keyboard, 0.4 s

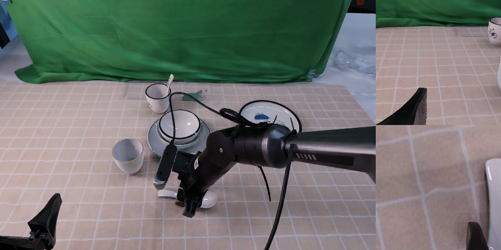R 5 501 252, -34 94 8, 20 -1 98, 37. L -253 365 166, 6 25 97, 100 -2 -6, 99. Camera 518, 2 73 68, 100 -3 0

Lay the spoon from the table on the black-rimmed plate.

R> s1 x37
